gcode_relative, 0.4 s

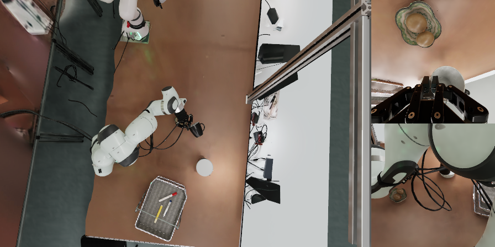R 508 240 130, 43 -53 -73, 80 59 5, 4. Camera 498 129 1531, -1 10 -100, 99 11 0

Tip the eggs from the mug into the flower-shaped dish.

G91 G1 X8.1 Y11.0 Z-0.4 A12.8 B-4.6 C-9.2 S0.5
